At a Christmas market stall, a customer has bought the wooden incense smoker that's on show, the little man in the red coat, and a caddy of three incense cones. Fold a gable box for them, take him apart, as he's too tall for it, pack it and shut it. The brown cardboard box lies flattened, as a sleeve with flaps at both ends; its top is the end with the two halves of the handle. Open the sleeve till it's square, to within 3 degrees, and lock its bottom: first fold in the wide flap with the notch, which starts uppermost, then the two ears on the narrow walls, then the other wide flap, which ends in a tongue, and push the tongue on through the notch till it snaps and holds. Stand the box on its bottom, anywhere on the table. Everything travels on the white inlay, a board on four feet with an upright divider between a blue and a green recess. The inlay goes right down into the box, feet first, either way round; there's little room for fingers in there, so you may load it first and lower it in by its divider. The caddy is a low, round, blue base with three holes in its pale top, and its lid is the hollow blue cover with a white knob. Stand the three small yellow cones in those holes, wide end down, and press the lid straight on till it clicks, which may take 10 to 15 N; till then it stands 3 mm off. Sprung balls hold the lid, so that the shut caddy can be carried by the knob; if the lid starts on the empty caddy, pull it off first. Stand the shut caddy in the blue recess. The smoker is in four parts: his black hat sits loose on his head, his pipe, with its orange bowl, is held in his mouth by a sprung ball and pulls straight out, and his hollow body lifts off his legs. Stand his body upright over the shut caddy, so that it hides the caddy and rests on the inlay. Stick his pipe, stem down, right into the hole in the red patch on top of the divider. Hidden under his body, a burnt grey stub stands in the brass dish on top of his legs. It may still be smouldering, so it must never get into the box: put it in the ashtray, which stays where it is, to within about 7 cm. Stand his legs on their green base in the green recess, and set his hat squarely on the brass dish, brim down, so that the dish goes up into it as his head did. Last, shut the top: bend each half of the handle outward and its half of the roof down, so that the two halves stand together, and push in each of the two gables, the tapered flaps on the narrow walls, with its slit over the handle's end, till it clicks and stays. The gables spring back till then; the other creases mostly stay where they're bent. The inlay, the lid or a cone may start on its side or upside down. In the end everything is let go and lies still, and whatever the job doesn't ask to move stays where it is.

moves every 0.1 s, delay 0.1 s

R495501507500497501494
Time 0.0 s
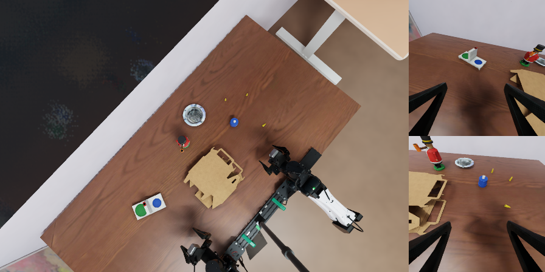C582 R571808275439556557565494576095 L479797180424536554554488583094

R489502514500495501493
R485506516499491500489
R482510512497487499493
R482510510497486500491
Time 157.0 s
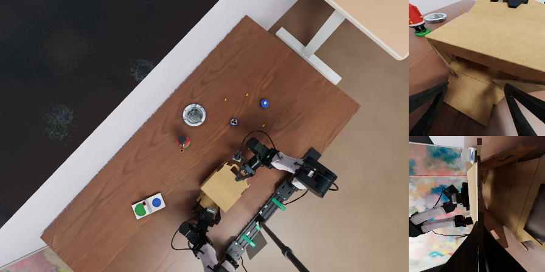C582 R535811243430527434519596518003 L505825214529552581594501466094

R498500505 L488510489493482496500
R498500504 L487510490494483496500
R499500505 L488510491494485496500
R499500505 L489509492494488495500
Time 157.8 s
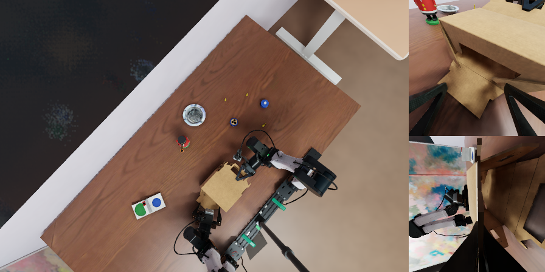C582 R536811243430526433519597518003 L504826211520553582598492481094

R501500507 L489506497496492497500
R501500507 L490506497496492497500
R500500506 L490506497496493498500
R500500505 L490506497496493499500
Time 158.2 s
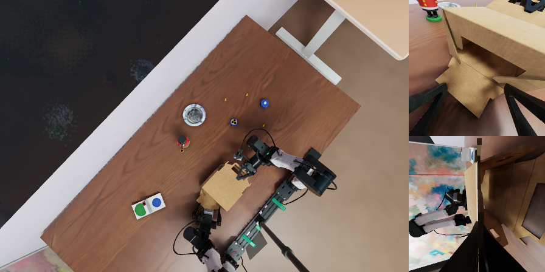C582 R537812244430526433519597518003 L504826211520553582598489483094

R499500504 L490506497496494500500
R499500504 L490506496496494500500
R498500504 L490506497496494500500
R498500504 L491506497497495500500
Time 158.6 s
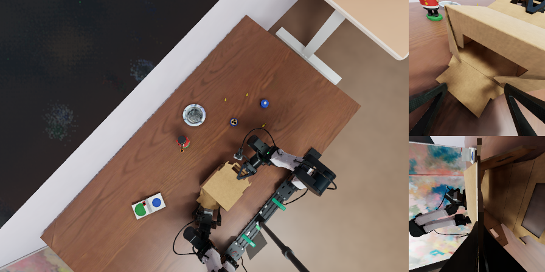C582 R537812244430526433519597518003 L504826211520554582598488485094

R499500504 L493505497497496500500
R499500504 L495504498
R498500503 L498502499
R498500502
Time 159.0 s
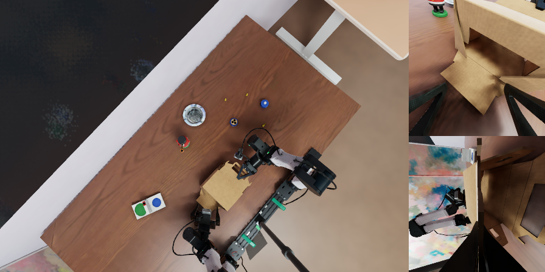C582 R537812245430526434519597518003 L502827210516556581599488489094

hold
hold
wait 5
L500500501500501498500
L501500500500500495500
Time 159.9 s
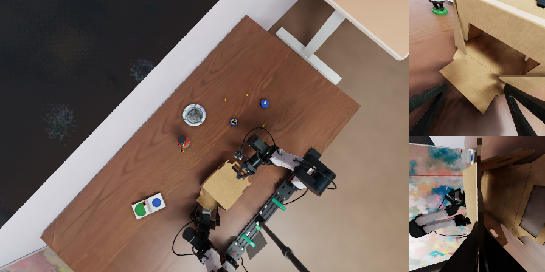C582 R537812245430526434519597518003 L502828210516557581599487490094

L501500500500501495500
L503499501500503494500
L503499503501506495500
L502497505502510497500
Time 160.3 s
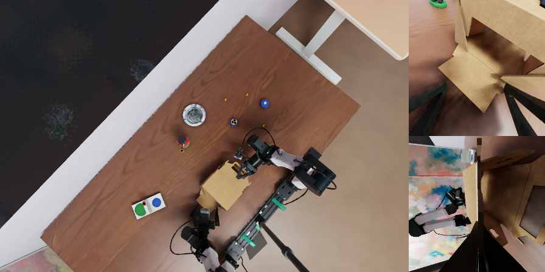C582 R537812245430526434519597518003 L502829210520558579598480490094

L503497505502512500500
L504498504503513502500
R499500499 L504498503503511503500
R498500498 L504498502504509504500
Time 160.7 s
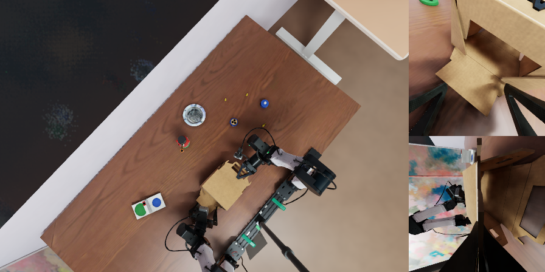C582 R537812245429526434519597518003 L501828212529558577596477482094

R498500497 L504498501504507504500
R498500495 L504498501503506503500
R499500493 L504498501503505502500
R500500491 L504498501503504501500
